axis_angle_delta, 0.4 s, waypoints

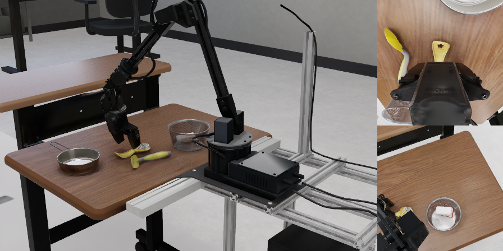R 297 37 36, 1 -25 -97, 100 5 0, 47. Camera -619 798 524, 64 -69 -35, -73 -68 0

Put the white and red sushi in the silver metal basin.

position: -3.4 -7.3 5.4; rotation: 0.29 -0.41 -0.86 16.4; gripper: 4.8
